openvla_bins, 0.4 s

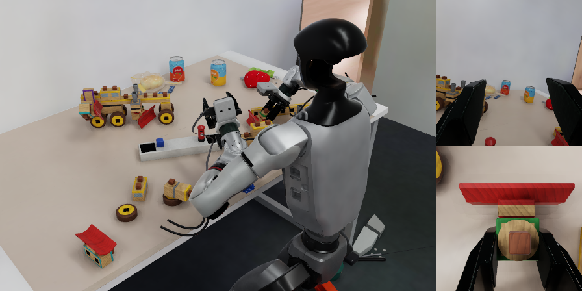R 150 -86 1457, -57 78 26, -32 -51 80, 31. L -5 -126 1191, -29 -80 52, 96 -28 10, 58. Camera 754, -1 -84 -54

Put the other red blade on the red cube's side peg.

128 136 132 128 128 128 52 128 128 128 128 128 128 181
